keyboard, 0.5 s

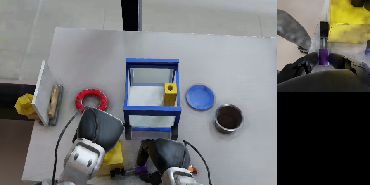R 5 752 220, -57 82 -10, -19 -1 98, 17, tips -14 73 127, -15 97 121, -50 42 51. L -77 687 251, -18 98 12, 59 1 81, 19, tips -6 62 120, -3 91 122, 41 35 57. Camera 773, -1 87 49, 100 1 0

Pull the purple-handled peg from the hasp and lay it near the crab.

R> d13 w2 x17 L> x19
